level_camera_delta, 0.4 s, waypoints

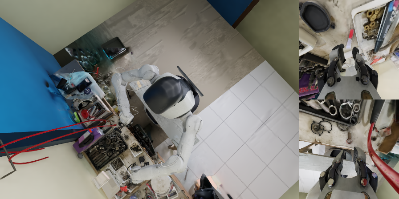R -253 1400 6, -30 92 -27, -78 -7 62, 27. L -129 1395 -380, -14 98 -11, 18 -8 -98, 22. Camera 1453, 0 99 17, 100 0 0

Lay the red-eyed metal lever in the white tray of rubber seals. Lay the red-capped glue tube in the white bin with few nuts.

R495515491503510496498 L497514499499523492499
